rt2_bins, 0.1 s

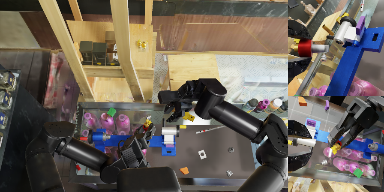R 430 -113 210, -15 32 -94, 97 24 -8, 32. L 400 -21 131, 70 -29 -66, -10 87 -49, 43. Camera 52 12 1342, 39 -1 -92, 2 -100 2

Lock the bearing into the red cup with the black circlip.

0 134 116 116 129 138 117 157 129 129 123 118 143 143 255
